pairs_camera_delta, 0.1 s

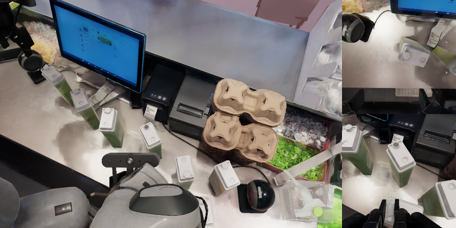R -87 162 672, 0 -10 100, 100 1 0, 18. L -495 -201 773, -8 60 80, 92 36 -18, 89. Camera 906, 0 -45 -89

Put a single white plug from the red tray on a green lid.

R: position x=-2 y=-2 z=+2 rotation rx=+0.3 ry=+0.1 rz=-0.2 grip=-18 | L: position x=+0 y=+0 z=+0
